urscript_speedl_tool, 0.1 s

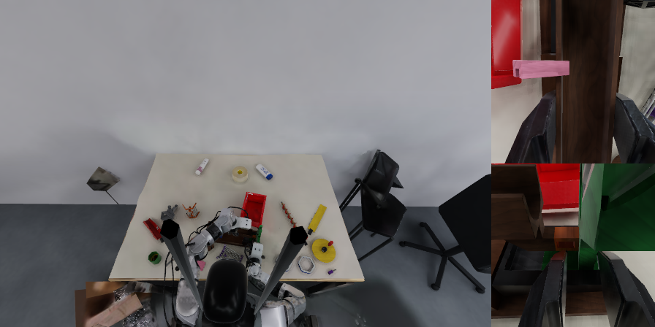R 59 1028 363, 11 32 94, 98 11 -15, 21. L -30 982 400, 24 97 -3, -14 0 -99, 37. Camera 1061, 1 76 65, 100 -1 0

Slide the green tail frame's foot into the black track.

speedl(in_tool([-0.011, -0.016, 0.002, 0.03, -0.05, -0.03]), a=5) # right
rq_move(193) # right
speedl(in_tool([0.000, 0.000, 0.000, 0.00, 0.00, 0.00]), a=5) # left
rq_move(255) # left
